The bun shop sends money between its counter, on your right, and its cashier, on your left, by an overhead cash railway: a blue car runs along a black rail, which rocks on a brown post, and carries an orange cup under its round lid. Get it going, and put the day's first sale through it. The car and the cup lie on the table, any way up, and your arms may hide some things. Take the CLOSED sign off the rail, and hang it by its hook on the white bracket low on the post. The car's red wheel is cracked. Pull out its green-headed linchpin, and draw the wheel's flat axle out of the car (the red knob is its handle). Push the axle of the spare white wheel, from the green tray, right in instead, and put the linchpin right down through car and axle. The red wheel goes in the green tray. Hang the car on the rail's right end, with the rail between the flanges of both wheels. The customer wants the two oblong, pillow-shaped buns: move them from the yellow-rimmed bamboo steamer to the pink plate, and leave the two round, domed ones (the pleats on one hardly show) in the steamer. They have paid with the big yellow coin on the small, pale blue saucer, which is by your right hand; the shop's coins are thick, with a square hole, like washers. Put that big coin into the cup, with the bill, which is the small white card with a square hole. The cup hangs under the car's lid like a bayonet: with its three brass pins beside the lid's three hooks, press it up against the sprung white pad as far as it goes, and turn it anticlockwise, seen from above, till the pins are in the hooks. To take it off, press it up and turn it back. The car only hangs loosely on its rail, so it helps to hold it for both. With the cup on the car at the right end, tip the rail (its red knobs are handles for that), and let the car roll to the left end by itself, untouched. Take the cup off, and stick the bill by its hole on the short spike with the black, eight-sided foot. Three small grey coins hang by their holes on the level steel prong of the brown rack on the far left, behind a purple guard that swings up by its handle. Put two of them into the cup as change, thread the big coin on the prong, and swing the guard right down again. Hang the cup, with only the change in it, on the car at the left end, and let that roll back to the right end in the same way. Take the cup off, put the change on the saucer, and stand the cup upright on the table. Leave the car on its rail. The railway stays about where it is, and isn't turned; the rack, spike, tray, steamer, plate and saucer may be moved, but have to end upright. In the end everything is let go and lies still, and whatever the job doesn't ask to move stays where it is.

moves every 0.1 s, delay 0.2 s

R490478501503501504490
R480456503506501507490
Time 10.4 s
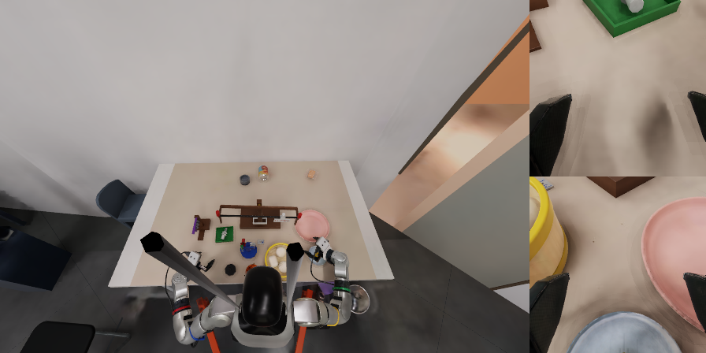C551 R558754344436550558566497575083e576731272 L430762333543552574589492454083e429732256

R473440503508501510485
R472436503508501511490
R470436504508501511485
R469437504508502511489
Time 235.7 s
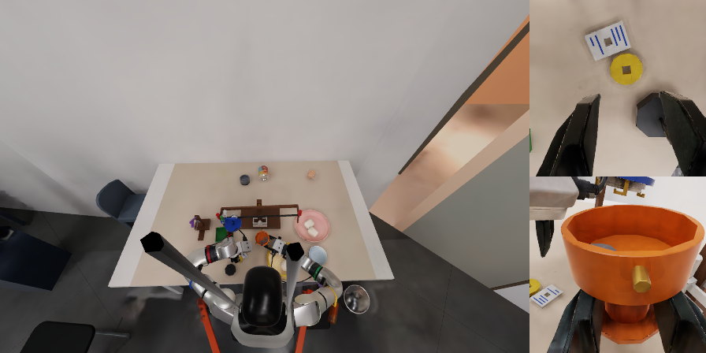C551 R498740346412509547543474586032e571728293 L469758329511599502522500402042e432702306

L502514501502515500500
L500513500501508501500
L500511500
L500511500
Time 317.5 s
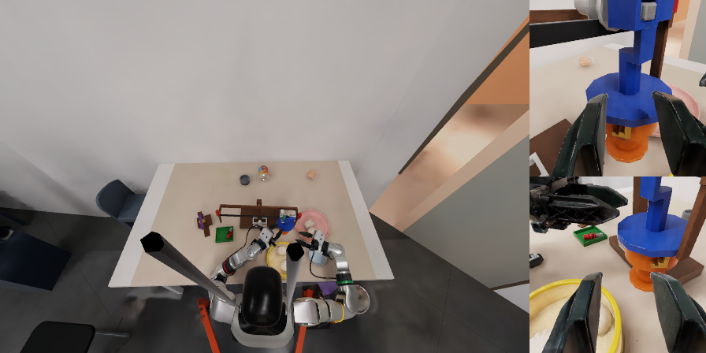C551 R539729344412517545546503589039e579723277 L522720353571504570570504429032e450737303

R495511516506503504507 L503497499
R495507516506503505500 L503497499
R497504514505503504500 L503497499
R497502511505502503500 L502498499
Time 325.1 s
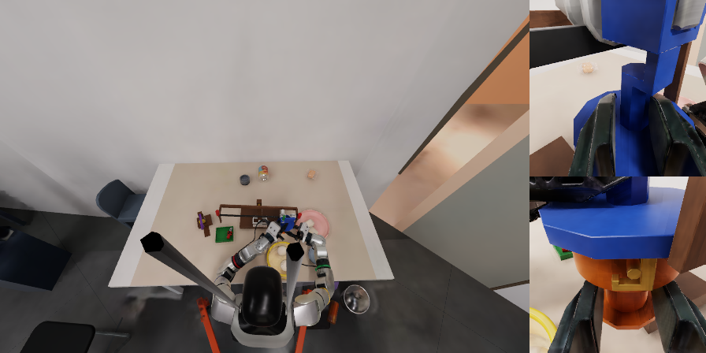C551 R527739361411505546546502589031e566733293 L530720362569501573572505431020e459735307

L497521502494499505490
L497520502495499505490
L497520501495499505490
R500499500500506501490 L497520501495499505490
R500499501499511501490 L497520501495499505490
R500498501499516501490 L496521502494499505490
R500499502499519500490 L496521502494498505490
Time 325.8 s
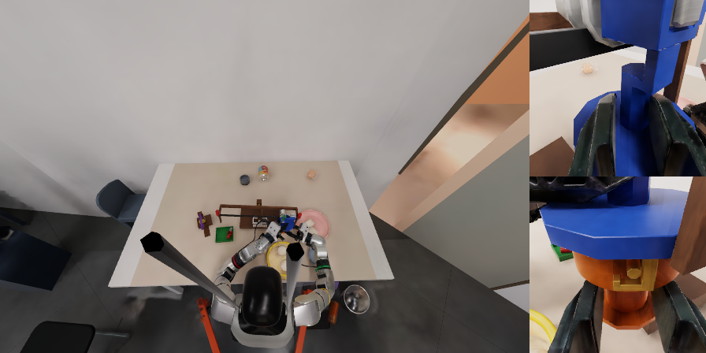C551 R526739361414505550550502586031e567734291 L530720362569500572572505431020e459735307

R500499502499521500490 L497521502494498505490
R501499502499521500490 L496520502494498505490
R501499502499520500490 L497520502495498504490
R502499503499520500490 L497520502495499504490
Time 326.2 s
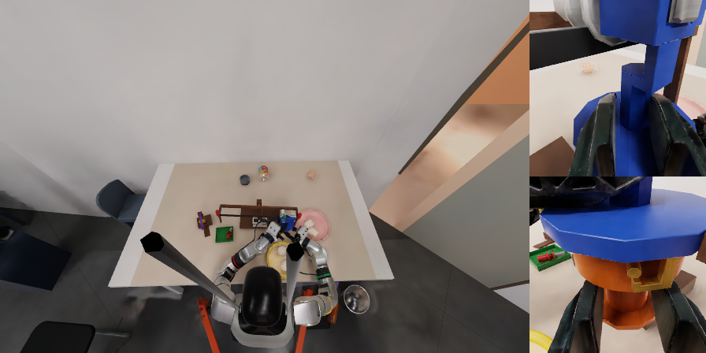C551 R526739361427505568568504573031e568737284 L530720362569501572572505431020e459735307

R502499502500513500490 L497520502495499504490
R502499502501507499490 L497520501494499504490
R502505502501503498490 L498514501496499503490
R501510502501503498490 L499510500497499502490
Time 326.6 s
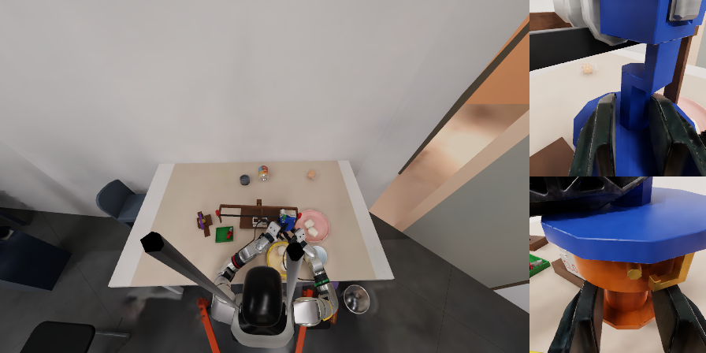C551 R526739361438507578578507562031e568738280 L530720362569500572572505431020e459735307

R501511502502503498490 L498509501497499502490
R502514502501502498490 L499507501497499501490
R502517501500502497490 L499505501
R502519500499502497490 L500503500498499500490
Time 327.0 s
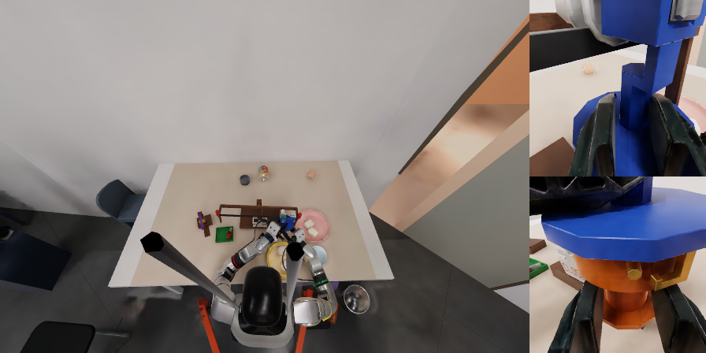C551 R526739361438503578578506562031e567739280 L530720362569501572572506431020e459735307

R502522500498502496490 L500502500
R502524500497502496490 L500499500500500499490
R502523499496502495490
R502520499496502495490
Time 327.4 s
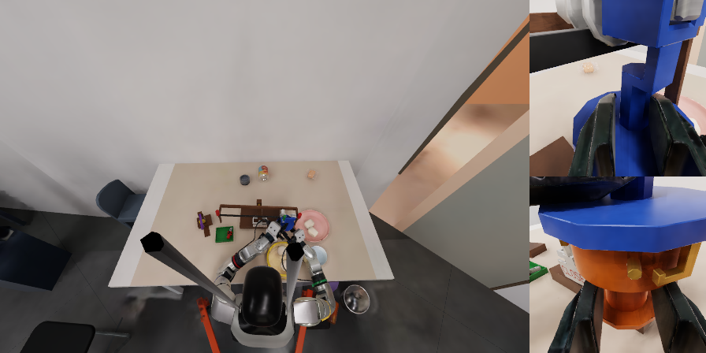C551 R525740362438500578578506562031e566740280 L530720362569501573573505431020e459735307

R503519499496502495490
R503519499496502495490
R503519499496502495490
R503519498496502495490
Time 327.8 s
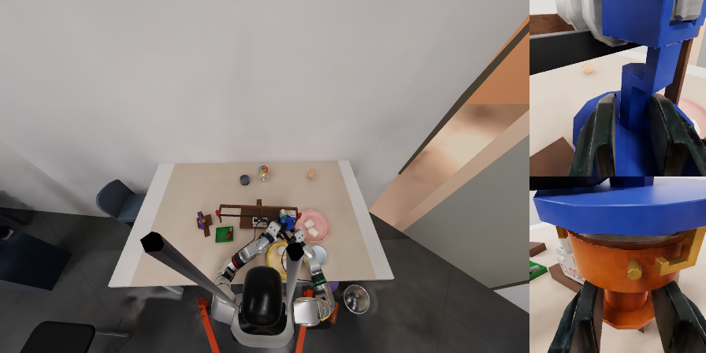C551 R525740362438500578578506562031e565741280 L530720362569501573572505431020e459735307

R503517498496502496490
R503515498496501497490
R502510499497501498490
R501506500
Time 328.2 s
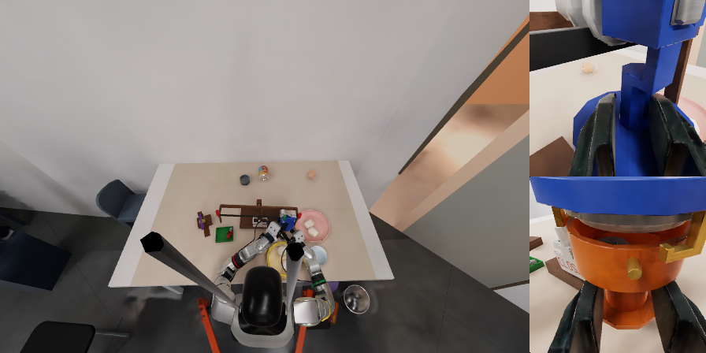C551 R526743361439503579579504561031e565741280 L530720362569501572572505431020e459735307

R501504500
hold
hold
hold
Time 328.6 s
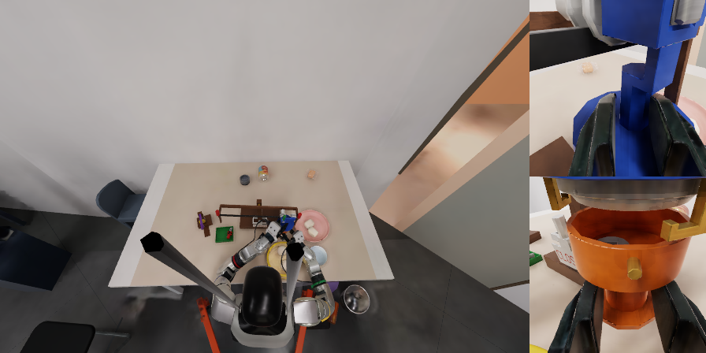C551 R526744361439505579579504561031e565741279 L530720362569501572572505431020e459735307

hold
R514501493496504498490 L500499500500500500505
R527503487491508495490
R523499488493507496490
R524497488493507497490 L500499500500500500514
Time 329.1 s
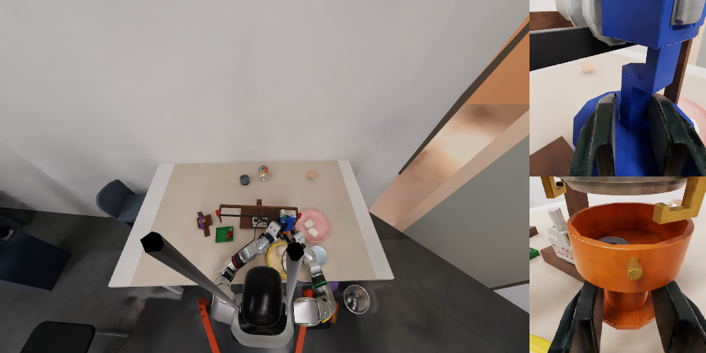C551 R530746359443512581582504557031e567739277 L530720362569501572572505431020e459735307

R529497486492509496490 L500499500500500500510
R526497489493508496490 L501500499500500500505
R524495490495508498490 L492501489
R530497488495509498490 L483500479
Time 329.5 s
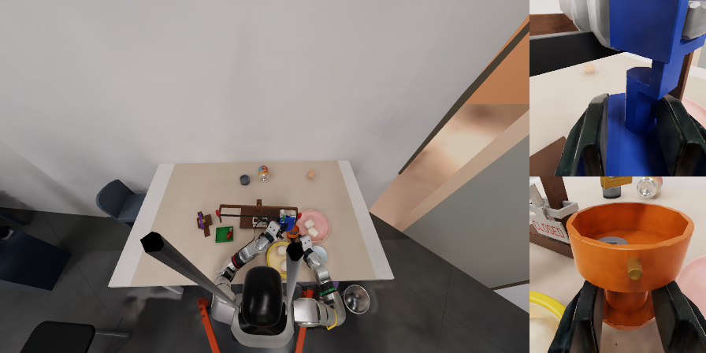C551 R540747354453524585588504548031e573735269 L529720362568501573573504432030e458736306

R532500488495509497490 L482500476
R532497489498508498490 L481504478
R536495489500509499490 L478510479
R542495488501511498490 L474515478
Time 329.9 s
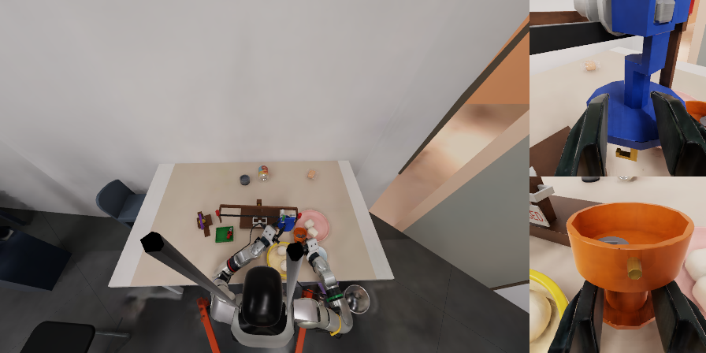C551 R549748349461531587592504540031e576731263 L523720356568500573573505432030e452737302

R527492494502507499490 L484507485
R528491494503507499490 L485509487
R533494491502508499490 L481516487
R540496488501510499490 L476522486
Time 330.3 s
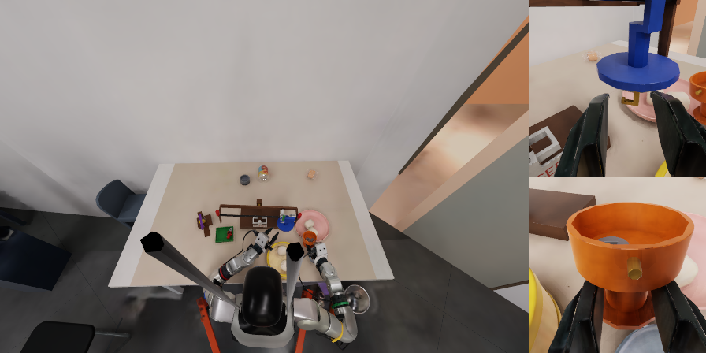C551 R559748345470532590595502531031e577728257 L516724350569501573573504431030e444739295

R530495493502508499490 L485513489
R525494494502507499490 L487509491
R523495494502506499490 L488510491
R523497494501506499490 L487512492
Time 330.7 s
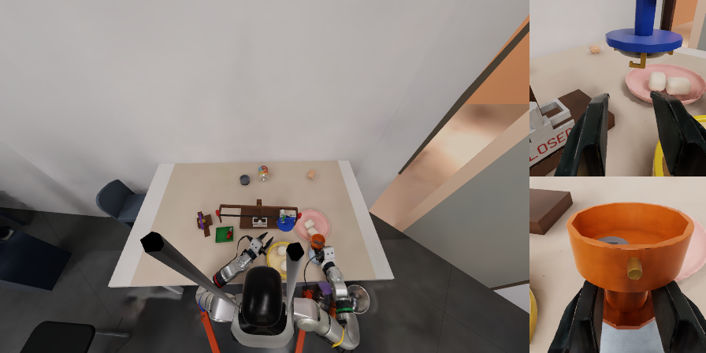C551 R569748341479532592598501522031e577726253 L509730347568501573573504432030e439740287

R520496495501505499490 L490510493
R517497496501504499490 L491509495
R515497496501504500490 L492509495
R514497497501503500490 L493509496
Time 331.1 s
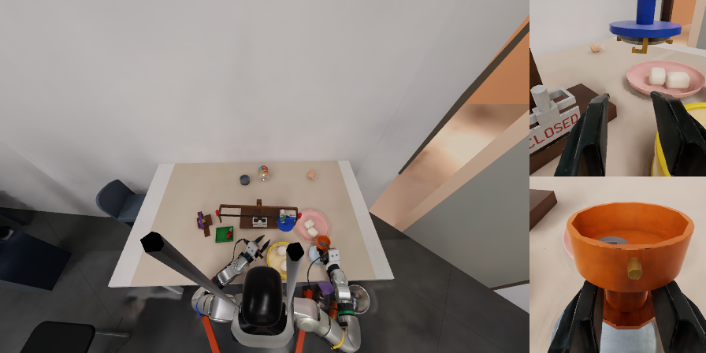C551 R575749339484533593599499517031e576725251 L505733344568500573573504432030e436740282

R513497496501503500490 L493510496
R513497496501503500490 L494510496
R512497497501503500490 L494510496
R510497498501503500490 L496507497
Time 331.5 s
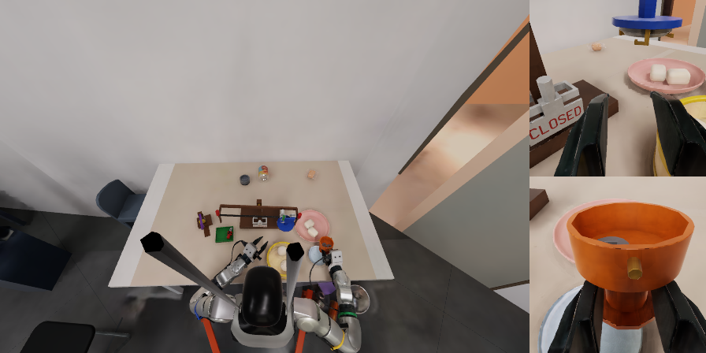C551 R578749338487533593599499514031e576725250 L503735343568499573573504432030e435739280

R507497499 L497506498
R505497499 L498505498
R505497499 L498506498
R504497499 L499506498
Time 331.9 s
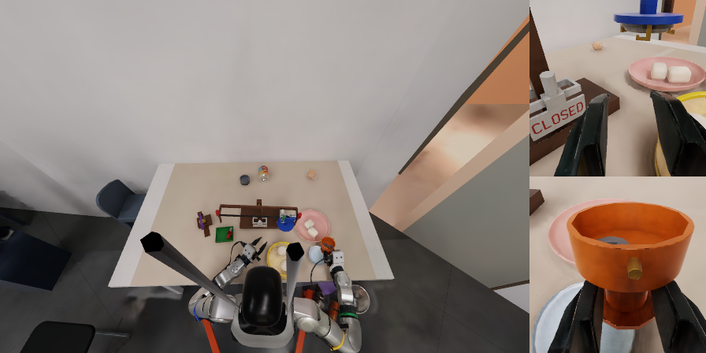C551 R579749338488533594599499513031e576725249 L502735343568499573573504432030e434739279

R504497499 L499506498
R503498499 L499505498
R502499500 L500504499
hold
hold
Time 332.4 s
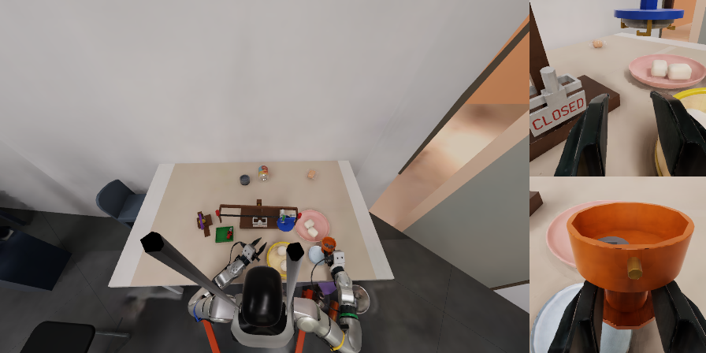C551 R580748338489532594599499512031e576725249 L502736343568500573573504432030e434739278

hold
hold
R500500500503493480490
R500500500505487461490
R499501499507481446490
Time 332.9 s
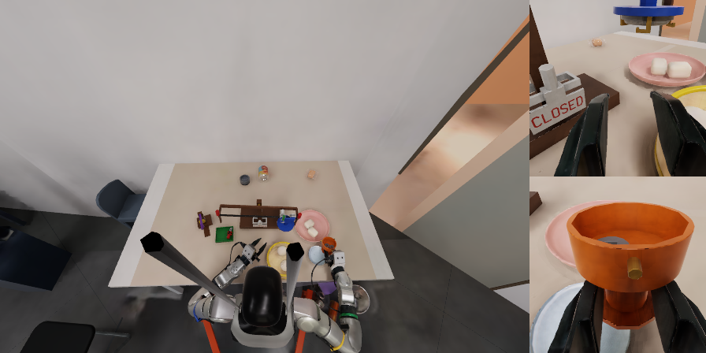C551 R581748338489531594599495513031e577724249 L502737343568501573573504432030e434739278

R498502499507480444490
R498503499507480443490
R498503499507480443490
R498504499507480443490
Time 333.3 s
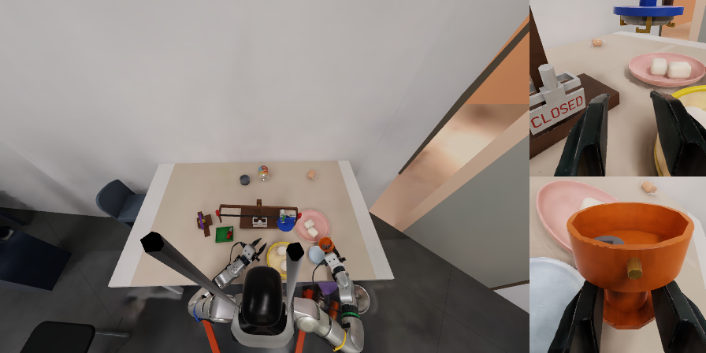C551 R581747338489531594571436529031e578721250 L502737342568501573573504432030e434739278

R499504498507481443490
R500504498506484453490
R501502499504488463490
R500501500504490470490
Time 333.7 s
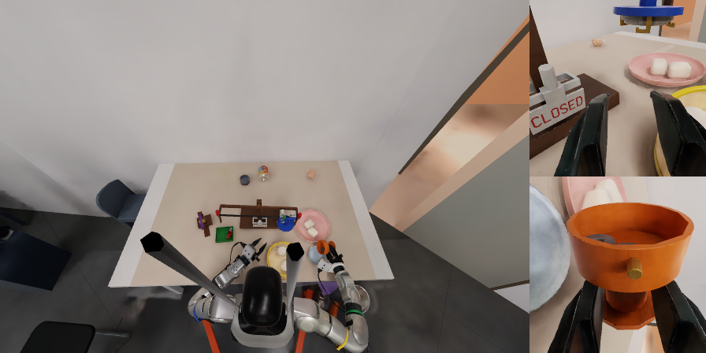C551 R581748338488532594509406533031e580717251 L502737342568501573573504432030e434739278

R502501500504491471490
R503500500505492471490
R503501500504492471490e500498500
R503500500504492471490
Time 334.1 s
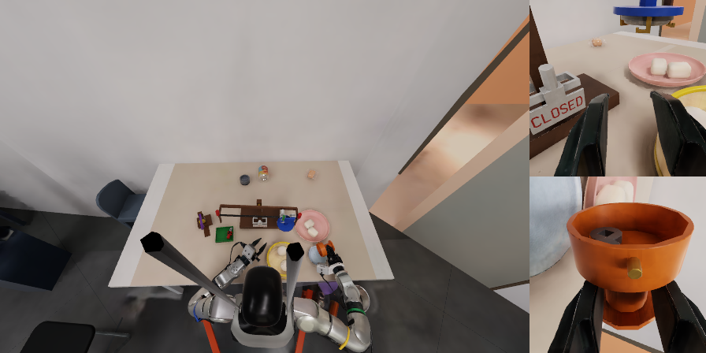C551 R580748337486533594473408528031e581715252 L502737342568501573573504432030e434739278

R503499501505491471490
R504498501506491471490
R504498501506491471490
R503499501503494480490
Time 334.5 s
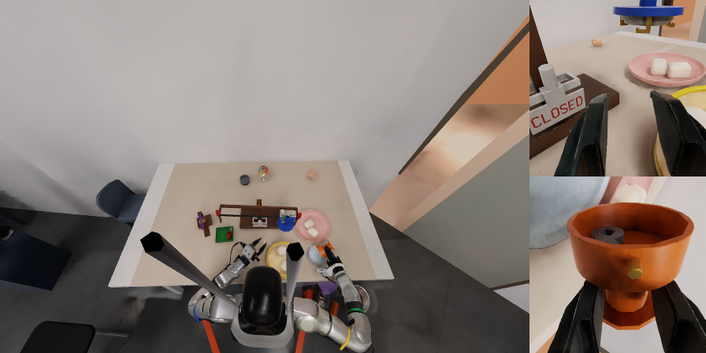C551 R580748337487533593443420520031e581714252 L502737342568501573573504432030e434739278

R502499501502498489490
R502499501501500496490
R503499500
R503500500498507516490
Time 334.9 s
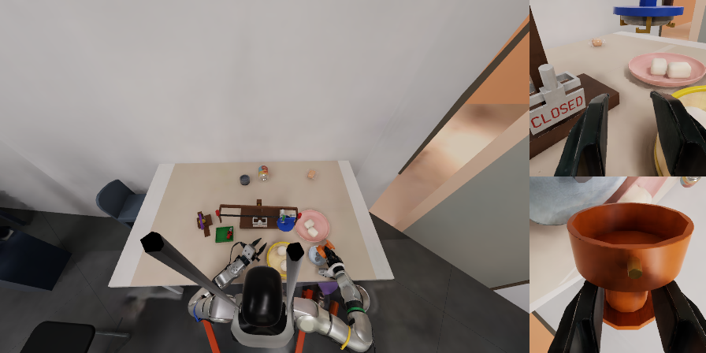C551 R580748338487533593430430515031e581713252 L502737342568501573573504432030e434739278

R503500500496513534490
R502499501494518548490
R501498501494518552490
R500497501494518553490
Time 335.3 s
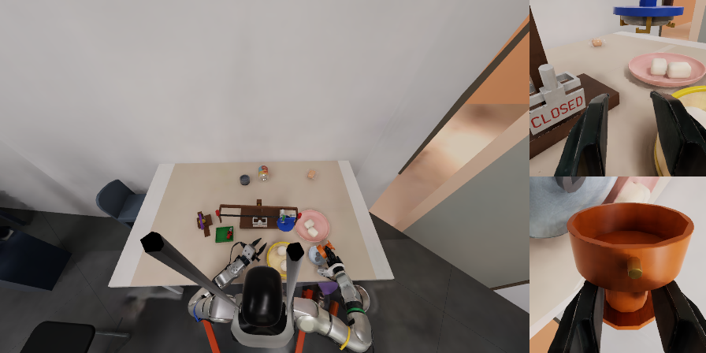C551 R580749337488534593456414525031e581715252 L502737342568501573573504432030e434739278

R501497501493518553490
R501497501493518552490
R501498501493518552490
R501498501494519552490
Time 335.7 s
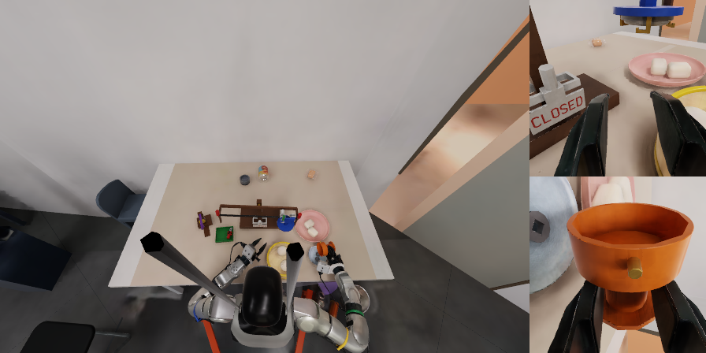C551 R580749337488533593520409535031e579719251 L502737342568501573573504432030e434739278

R501498501494519553490
R500498501493518553490
R500498501493518553490
R499499501493517553490
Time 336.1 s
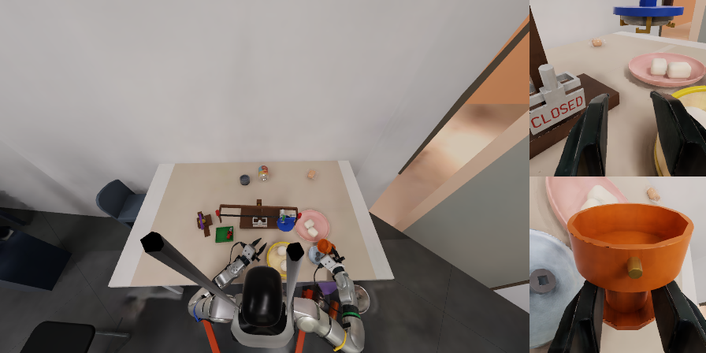C551 R581748337489532594576442529031e577723250 L502737342568501573573504432030e434739278

R498499500493517553490
R498499500495511534490
R497500500497505517490
R498499501499501504490
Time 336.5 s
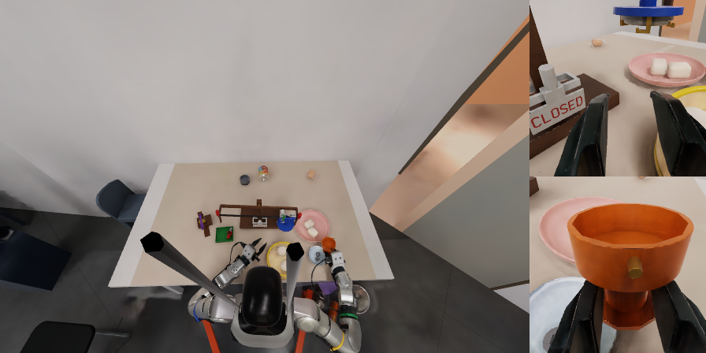C551 R581748337489532594599495513031e576725249 L502737342568501573573504432030e434739278

R498499501
R498499500
R498499500
hold
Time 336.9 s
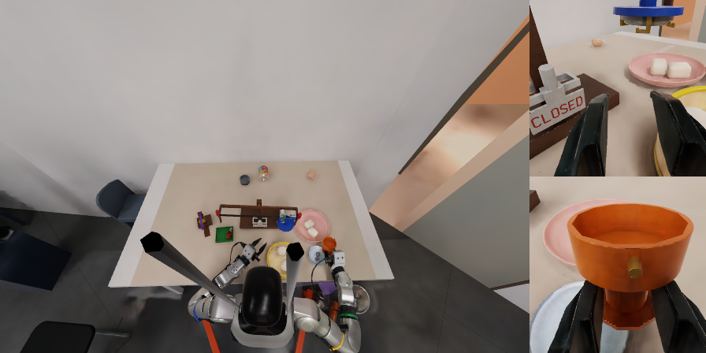C551 R581748337489533594599499512031e576725249 L502737342568501573573504432030e434739278

hold
hold
R485497501500499502490 L485500499
R471494501499499503490 L470499498
R459493501499498505490 L459498499
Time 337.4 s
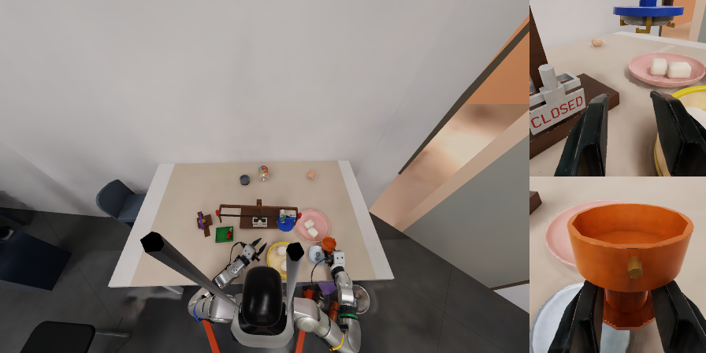C551 R580748338489532594599499511031e576725249 L501737342569501572572505431030e433738277

R469497499498498504490 L471495501
R469497499498498504490 L471496501
R465496500498498504490 L467497499501500499500
R457495500498497505490 L457498499
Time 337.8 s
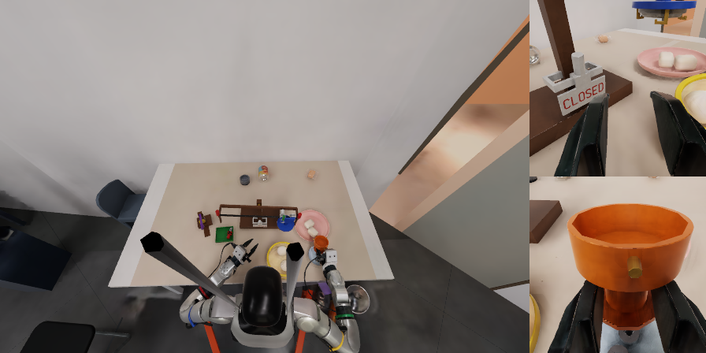C551 R569745338487532594599503512031e575726249 L490737342569501572572504431030e428733272

R469497500499498503490 L470496501
R469499499498498503490 L469495502
R465499499498498504490 L465497500
R456497499498497505490 L456499500
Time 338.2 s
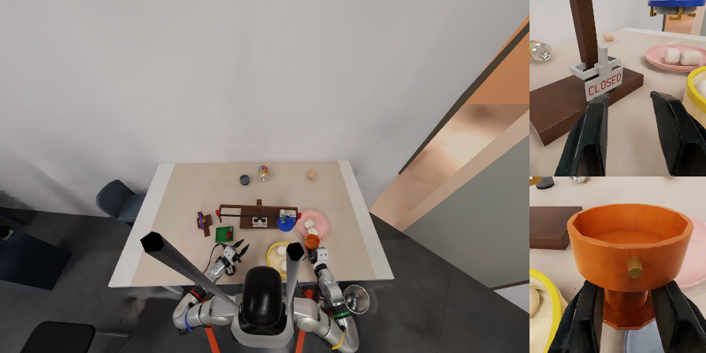C551 R558743339485533593599507514031e575727251 L480737341570500572571505430030e425728268

R468500498498498504490 L467496502
R468501497498499501490 L467496502
R464502497499499498490 L463497500500498501500
R455499498500498497490 L455499499
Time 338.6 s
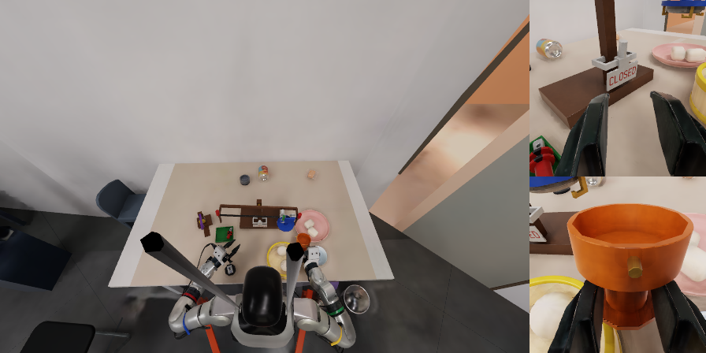C551 R547741340483532593598511515031e574731256 L469737341570500571571504430030e423725265

R468502497499498498490 L466497501
R468505496498498497490 L480497502
R465505496499499496490 L491498502
R454502497500498496490 L494498501
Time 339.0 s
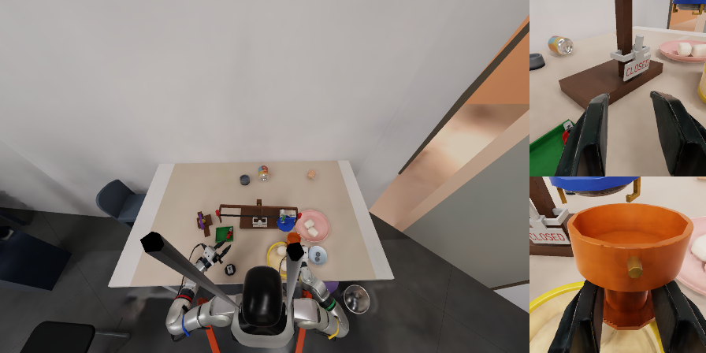C551 R535740340482533593598510515031e571737264 L458737340569501572572505431030e422723264

R469504496500498496490 L495498501
R469505497499498496490e484509524 L495498501
R466505498500499495490e478510527 L495498501
R455504500500498496490 L496499501
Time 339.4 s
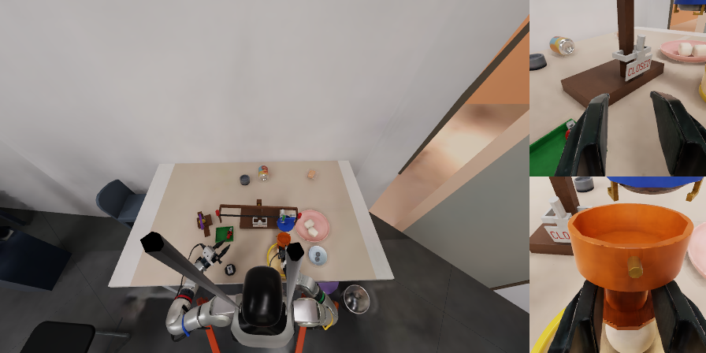C551 R524740340483533593598507516032e564742274 L458737340569501572572505431030e422723264

R469508498499498496490 L497500501
R470507500500496497490 L498500501
R465507502501494498490
R455505504502492499490
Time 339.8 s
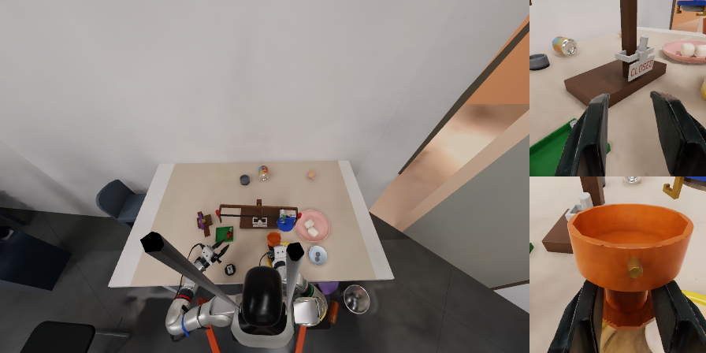C551 R512742341482534592598504518032e556745281 L457736341568501573573505432030e422722264

R468504502502494499490
R468505504502493500490
R464505506502492501490
R455505507503491501490
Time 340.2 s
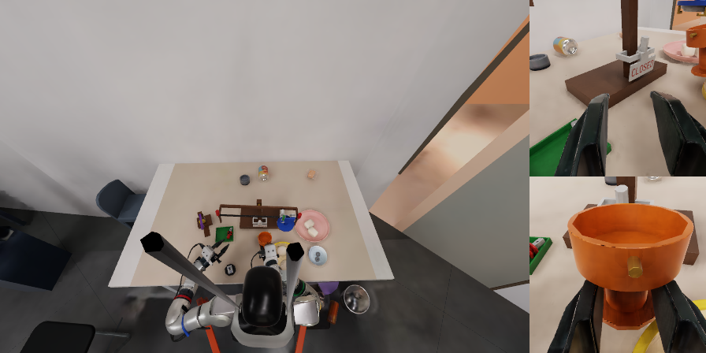C551 R501744343476534591597504524032e549747285 L457736341568501573573505432030e422722264

R468503504502494500490
R468504505503494500490
R464505507503492501490
R456507508504491502490
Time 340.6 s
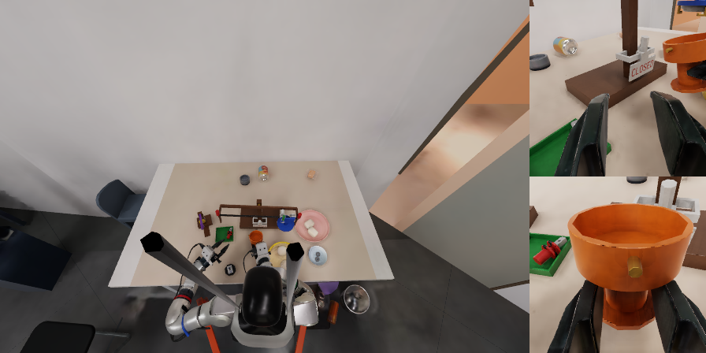C551 R490747346470533589595505531032e544746289 L457736341568501573573505432030e422722264

R470504505503494501490
R480510506505500499490
R485513508507504498490
R486515508509506498490
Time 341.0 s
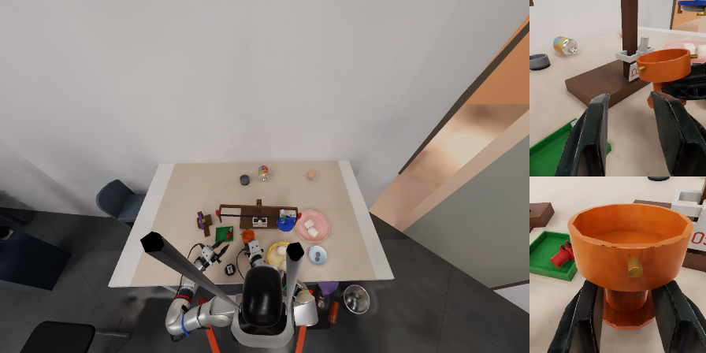C551 R481751349465533588593505535032e538746290 L457736341568501573573505432030e422722264

R488513507508505497490
R489504503507502499490
R490503500505500499490
R490500498505498500490
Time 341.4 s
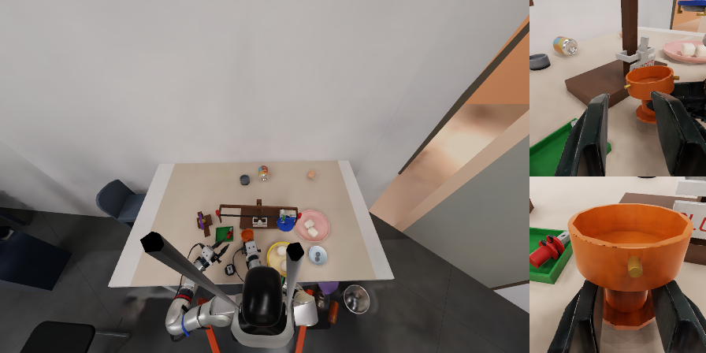C551 R480758353474530592596501527032e534746289 L457736341568501573573505432030e422722264

R489501496504497501490
R490501496504497501490
R489500496504496501490
R489500496504496500490
